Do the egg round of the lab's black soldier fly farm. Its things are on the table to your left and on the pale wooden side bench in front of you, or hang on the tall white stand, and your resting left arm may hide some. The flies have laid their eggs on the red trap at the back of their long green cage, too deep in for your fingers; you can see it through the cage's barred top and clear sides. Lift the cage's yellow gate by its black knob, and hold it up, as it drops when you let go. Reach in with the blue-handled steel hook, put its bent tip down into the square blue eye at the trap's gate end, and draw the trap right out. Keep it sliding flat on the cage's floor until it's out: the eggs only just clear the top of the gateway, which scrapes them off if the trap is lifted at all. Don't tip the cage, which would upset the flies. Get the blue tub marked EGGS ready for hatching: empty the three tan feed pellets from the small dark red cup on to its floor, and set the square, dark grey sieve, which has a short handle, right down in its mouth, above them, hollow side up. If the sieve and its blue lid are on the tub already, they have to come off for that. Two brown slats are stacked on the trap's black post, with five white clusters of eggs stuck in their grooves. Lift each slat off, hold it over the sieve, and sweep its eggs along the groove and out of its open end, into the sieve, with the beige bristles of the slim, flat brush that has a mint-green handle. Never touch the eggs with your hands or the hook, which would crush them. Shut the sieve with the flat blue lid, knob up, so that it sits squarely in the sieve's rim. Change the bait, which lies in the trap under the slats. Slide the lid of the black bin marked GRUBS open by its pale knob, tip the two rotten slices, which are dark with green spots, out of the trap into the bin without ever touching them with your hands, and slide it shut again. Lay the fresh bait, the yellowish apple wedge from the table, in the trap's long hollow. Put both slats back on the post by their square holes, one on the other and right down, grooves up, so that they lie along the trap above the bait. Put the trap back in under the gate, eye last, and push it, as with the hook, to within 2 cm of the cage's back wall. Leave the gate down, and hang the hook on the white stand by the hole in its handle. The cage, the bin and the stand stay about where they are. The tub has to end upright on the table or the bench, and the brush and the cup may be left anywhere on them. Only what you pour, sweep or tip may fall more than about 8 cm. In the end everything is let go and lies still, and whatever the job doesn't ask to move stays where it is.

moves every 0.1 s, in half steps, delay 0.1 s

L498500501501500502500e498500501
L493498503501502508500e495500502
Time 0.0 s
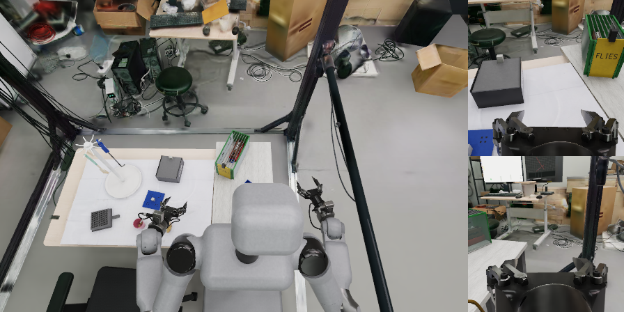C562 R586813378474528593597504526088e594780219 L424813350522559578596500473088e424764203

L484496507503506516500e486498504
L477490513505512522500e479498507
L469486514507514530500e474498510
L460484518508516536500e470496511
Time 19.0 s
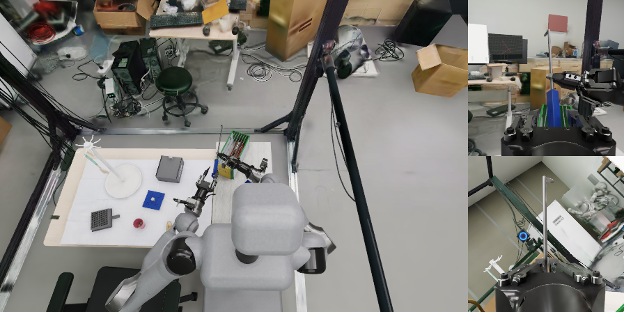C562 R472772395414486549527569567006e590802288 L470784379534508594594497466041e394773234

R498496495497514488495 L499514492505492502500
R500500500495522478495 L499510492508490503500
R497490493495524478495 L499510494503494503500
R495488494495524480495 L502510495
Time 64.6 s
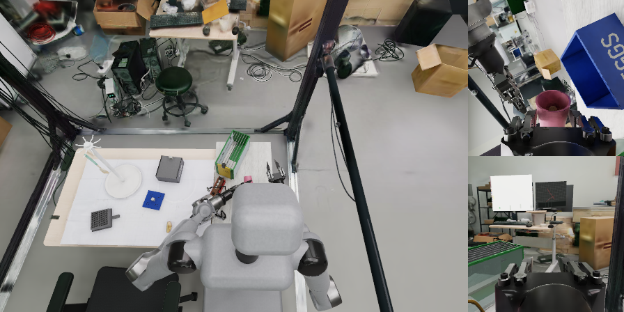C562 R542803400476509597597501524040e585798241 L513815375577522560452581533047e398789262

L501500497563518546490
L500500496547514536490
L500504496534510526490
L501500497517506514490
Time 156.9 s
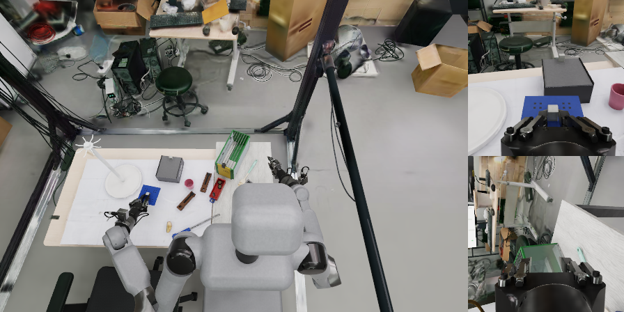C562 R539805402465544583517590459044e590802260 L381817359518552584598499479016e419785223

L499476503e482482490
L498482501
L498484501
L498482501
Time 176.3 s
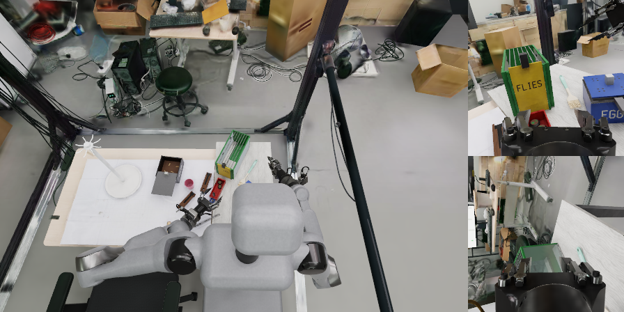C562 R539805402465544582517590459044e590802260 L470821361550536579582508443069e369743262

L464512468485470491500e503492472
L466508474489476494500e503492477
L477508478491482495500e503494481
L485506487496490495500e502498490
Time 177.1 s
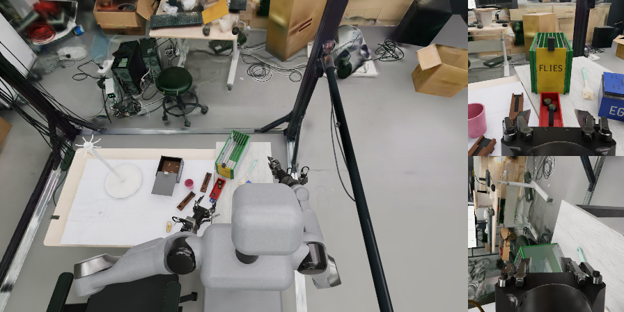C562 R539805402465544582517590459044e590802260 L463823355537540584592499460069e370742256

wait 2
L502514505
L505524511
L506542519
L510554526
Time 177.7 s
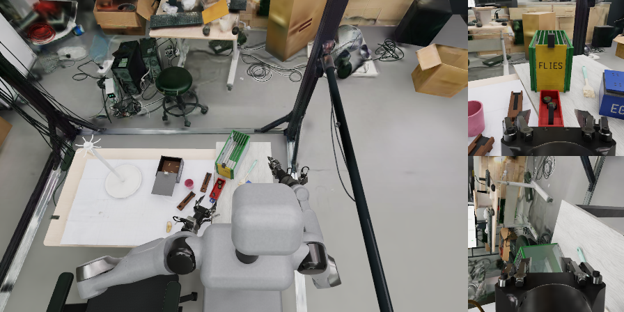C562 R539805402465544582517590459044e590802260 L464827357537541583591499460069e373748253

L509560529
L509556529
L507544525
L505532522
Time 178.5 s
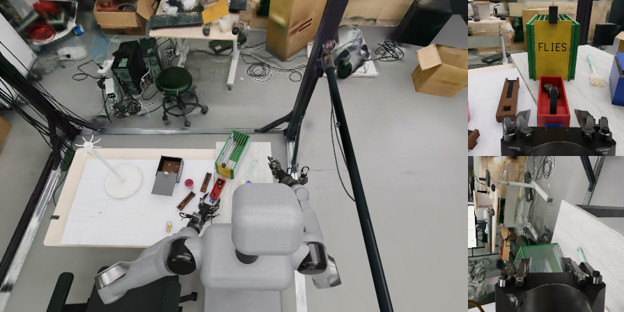C562 R539805402465544582517590459044e590802260 L467840365537540584592499460061e380764250

L502502499500500500475
L502502499500500500489
L502502499500500500489
L502502499498500501489
L499478498
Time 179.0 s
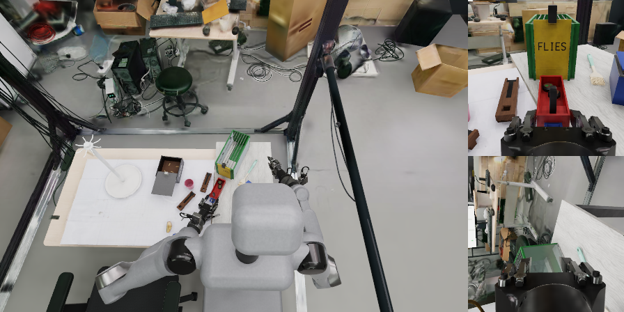C562 R539805402465544582517590459044e590802260 L467840365537541584592500460048e380763251

L498456496
L499416494
L500390491
L503400492
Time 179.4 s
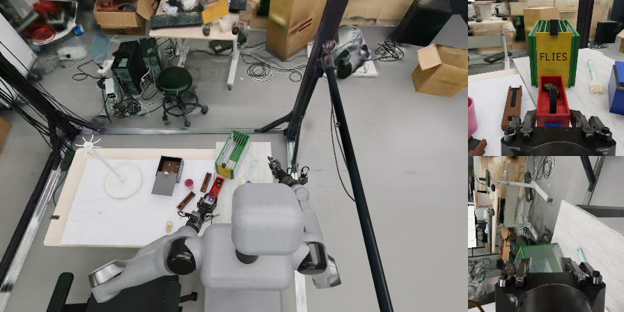C562 R539805402465544582517590459044e590802260 L465828363536542583592500461048e376756253

L506424493
L504460494
L504480498
L500496500
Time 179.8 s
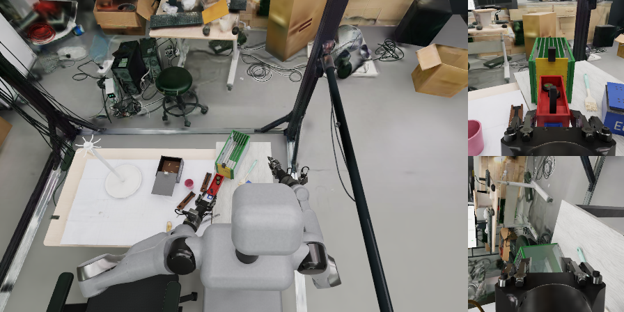C562 R539805402465544582517590459044e590802260 L466819362537542583592500460048e371746256

L501496502
L501496502
L501496502
L501496502
L503496501
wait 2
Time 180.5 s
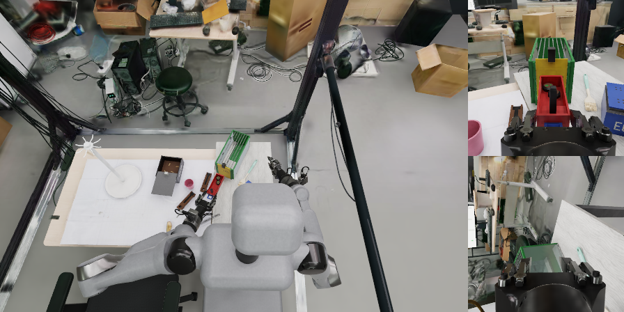C562 R539805402465544582517590459044e590802260 L466818362537541583592499460048e371746256

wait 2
L471500524509496505490e504506494
L396498580527486521490e510518482
L294492633543472542490e518530468
L213476647552462558490e523536459
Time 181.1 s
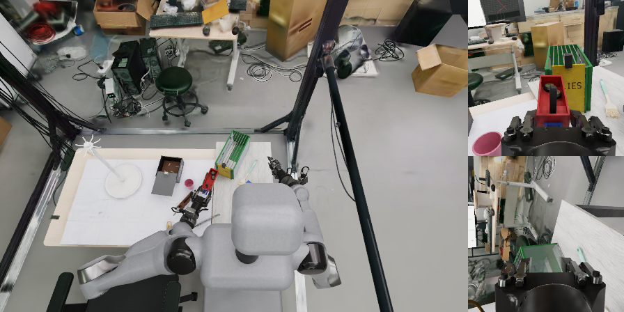C562 R539805402465544582517590459044e590802260 L447816377524530592593519469048e373749253

L303484585530474537490e516522473
L301480555525474535490e516520473
L284464543528474542490e521524469
L297472531521472537490e517520475
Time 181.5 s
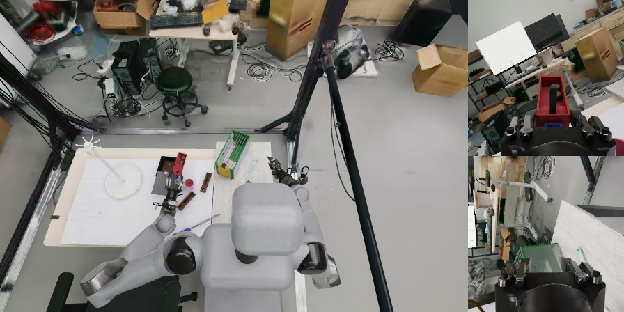C562 R539805402465544582517590459044e590802260 L403810393499509600586551496048e376754248

L407492507507486515490e508508488
L478502499
L497502497
L497502499
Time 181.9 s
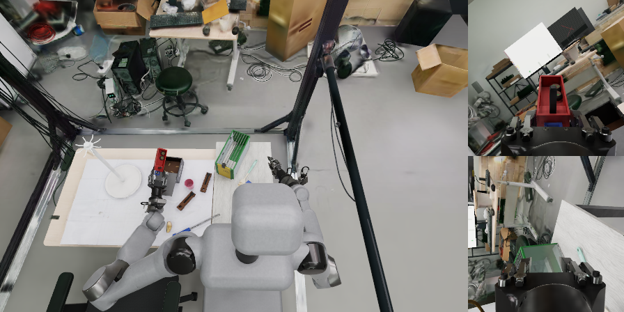C562 R539805402465544582517590459044e590802260 L392808394493506600582557502048e378756245

hold
hold
L499502498498502514490
L499502498498502529490
L498502501496502550490
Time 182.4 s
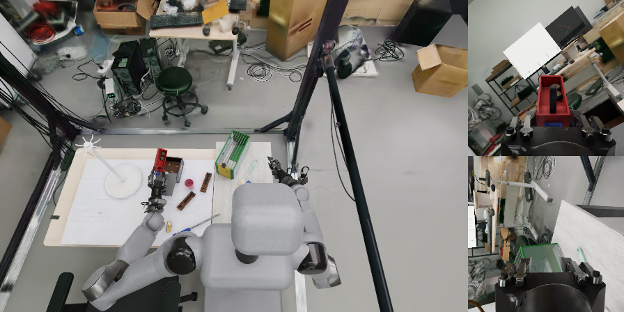C562 R539805402465544582517590459044e590802260 L392808394493506600576565501048e377754246

L500502500495504562490
L501498502495504566490
L500500500494504569490
L503502501496504568490
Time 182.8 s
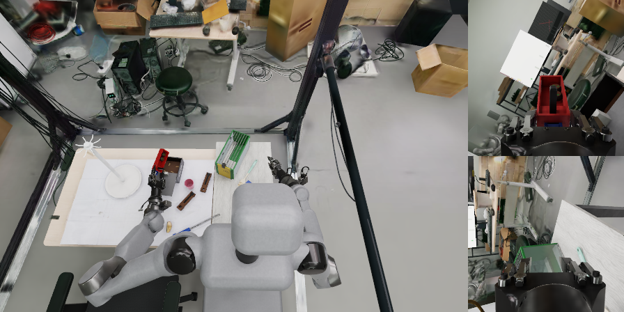C562 R539805402465544582517590459044e590802260 L391809393492507599538593497048e374750250

L503498501496504568490
L502502499495504566490
L503498501496506568490
L503500501494504569490
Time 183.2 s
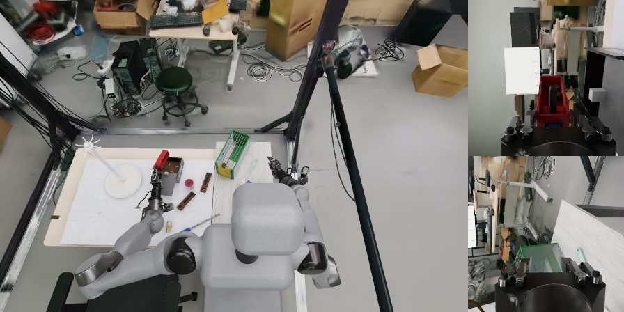C562 R539805402465544582517590459044e590802260 L391808393492506600489599494048e371745256

L501502502494504569490
L503500501495504566490
L501500502495504566490e513526466
L500500500496504568490
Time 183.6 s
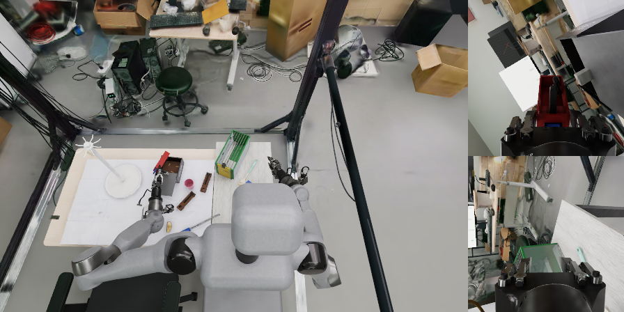C562 R539805402465544582517590459044e590802260 L392808394494506600443582491048e370743259

L488498497496500570490e530552436
L486496498497498556490e517528464
L489494500498498538490
L498496501499500518490
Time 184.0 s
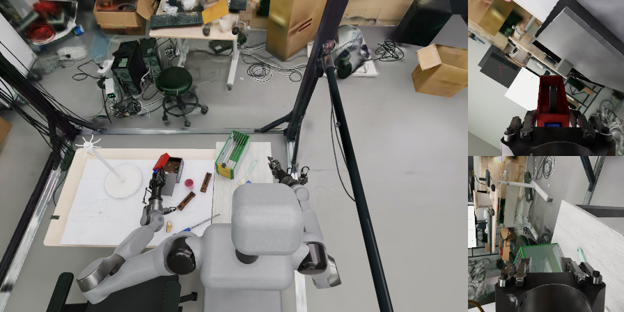C562 R539805402465544582517590459044e590802260 L390808394491506599415552489048e373750251

L503496501e504504494
Le505508491
hold
hold
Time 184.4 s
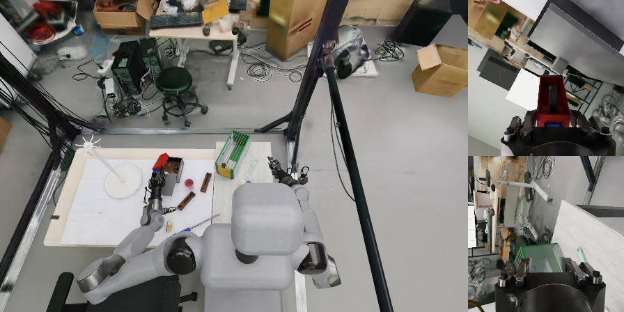C562 R539805402465544582517590459044e590802260 L390808394491506599414550489048e374750250

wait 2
L502500499503500481490
L502500499502498462490
L496500500504496432490e553570437
L498496501508494411490e569586429
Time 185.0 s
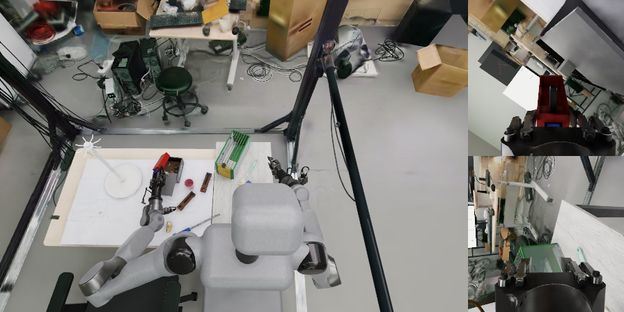C562 R539805402465544582517590459044e590802260 L392809394494508600432572490048e378756246

L488492499510490401490
L493488503510492401490
L495490502510492401490
L497490503510494401490
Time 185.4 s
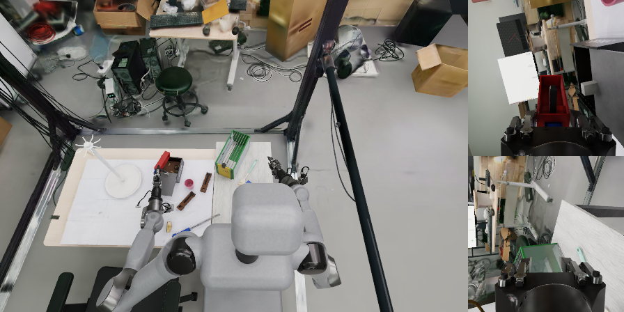C562 R539805402465544582517590459044e590802260 L391810393492508599490599492048e389768237

L497490503510494401490
L496492502509494404490
L498494501509494404490e535530491
L498492501508494402490e532526494
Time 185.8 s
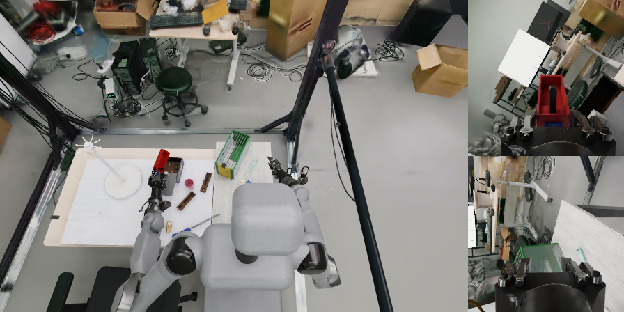C562 R539805402465544582517590459044e590802260 L392810393493507600566575499048e399777233

L499492503507496424490
L499492503507496448490
L501494502504498474490
L501496502501500493490
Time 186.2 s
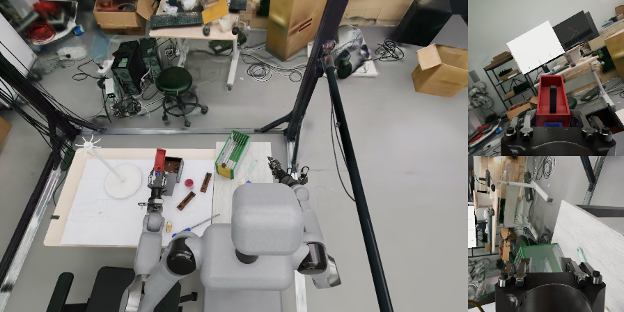C562 R539805402465544582517590459044e590802260 L392809393493506600591542503048e403780232

L501496502
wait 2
L533512496496504495490e502498495
L619544477482516484490e503486481
L726578442465532472490e501472464
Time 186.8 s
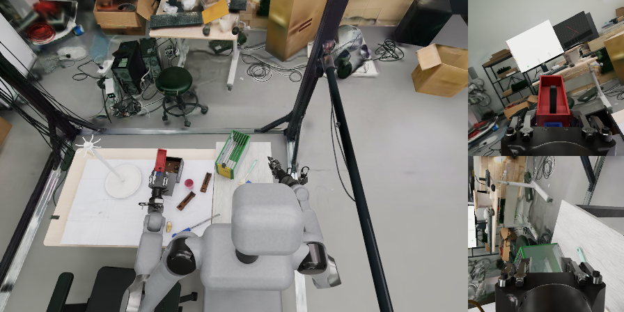C562 R539805402465544582517590459044e590802260 L400812392497512599592538498048e404779230

L799582400454544462490e503460453
L697542426472530473490e501474469
L688518411474528472490e502472471
L698516390467528471490e501468469
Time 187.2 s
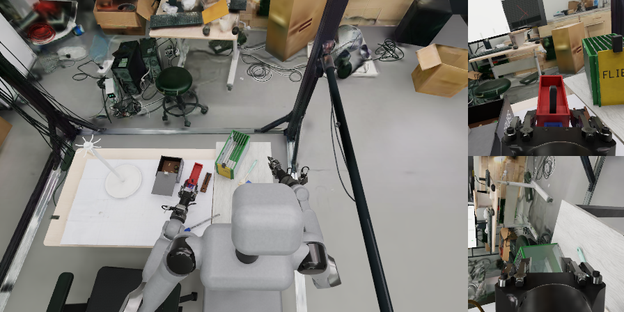C562 R539805402465544582517590459044e590802260 L444824376524534591594515470048e404774224

L682502398472526473490e501472473
L578490454490512487490e501488488
L517496490
hold
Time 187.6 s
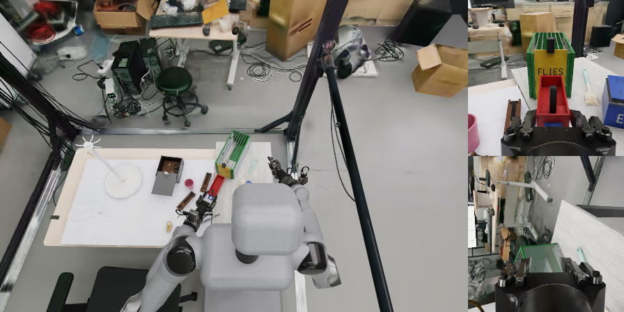C562 R539805402465544582517590459044e590802260 L466824363538541583591499458048e404771220

hold
hold
L500512500
L501526502
L503548501
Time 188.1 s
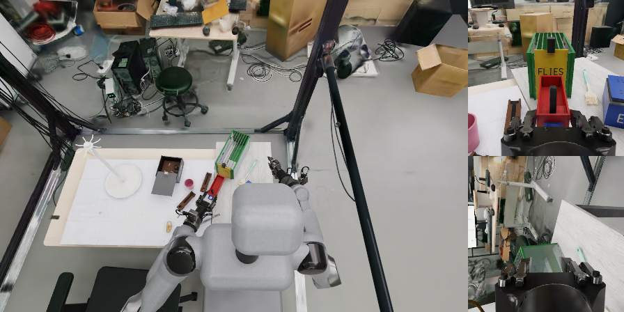C562 R539805402465544582517590459044e590802260 L466826363538540583591499458048e405772221

L503562503
L503566501
L501562502
L500540500
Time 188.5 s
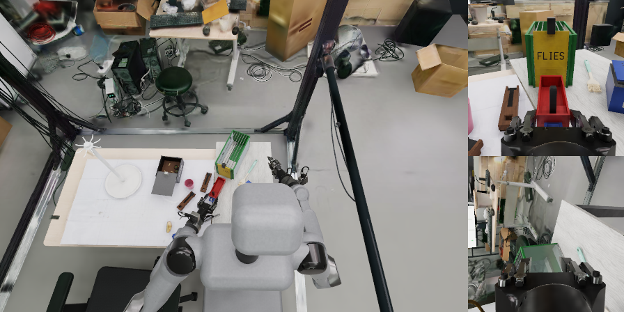C562 R539805402465544582517590459044e590802260 L467838364538540583591499458048e406775223

L500522500
L502508499500500500515
L502504499500500500515
L502502499500500500512
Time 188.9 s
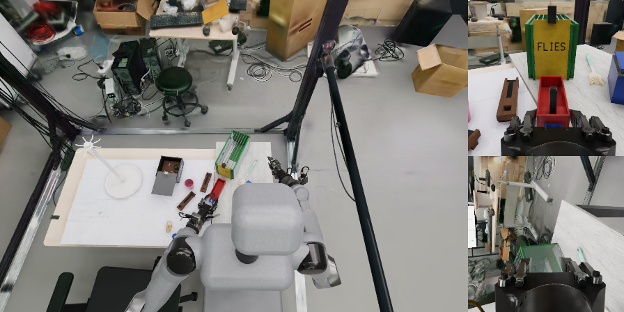C562 R539805402465544582517590459044e590802260 L466840364538540583591499458058e407777223

hold
hold
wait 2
L499484492
L493468485
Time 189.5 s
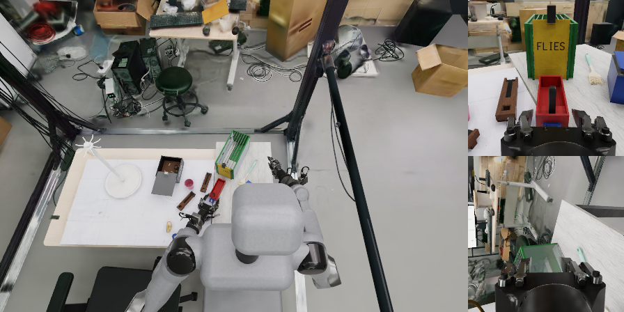C562 R539805402465544582517590459044e590802260 L467840364538540583591499458061e407775222

L488436474
L485412467
L489398472
L493396479
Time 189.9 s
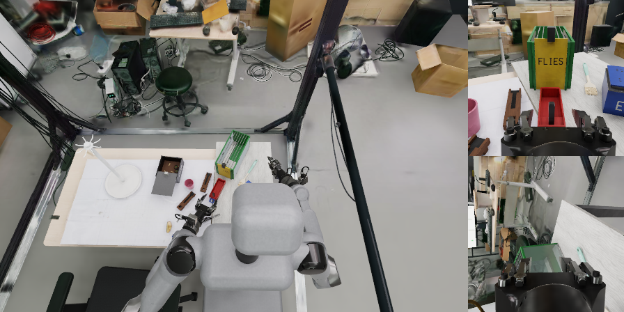C562 R539805402465544582517590459044e590802260 L464825358538541583591499459061e404766217

L495414489501500502460
L499436494501500502460
L501468497500502500469
L502488499500502500488
